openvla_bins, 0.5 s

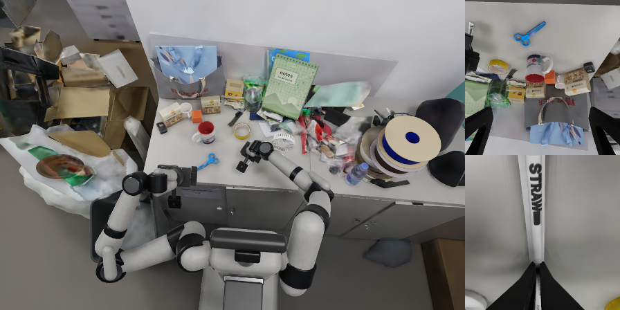R 104 13 1407, 11 30 95, -82 -51 26, 4. L -187 63 1041, 6 -12 99, -100 -5 5, 89. Camera 1270, -1 -46 -89

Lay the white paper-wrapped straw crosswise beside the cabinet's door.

122 120 94 129 128 128 0 128 128 128 128 128 128 252
